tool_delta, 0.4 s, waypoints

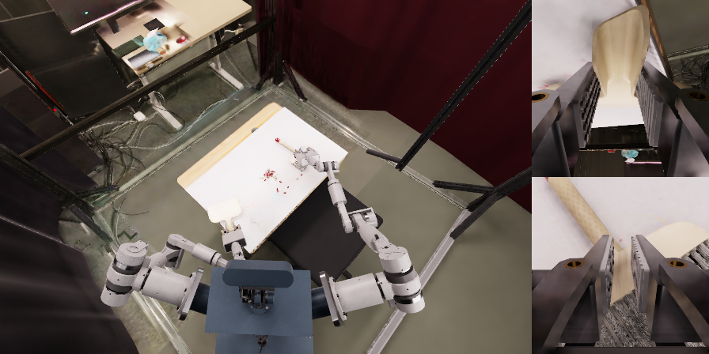R 167 1331 860, -21 68 71, 96 0 28, 13. L -193 1347 430, -24 72 66, -94 0 -34, 25. Camera 1373, -1 89 46, 100 1 0

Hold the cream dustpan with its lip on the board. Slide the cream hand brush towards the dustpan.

R488522490499498500502 L493492492507500507475
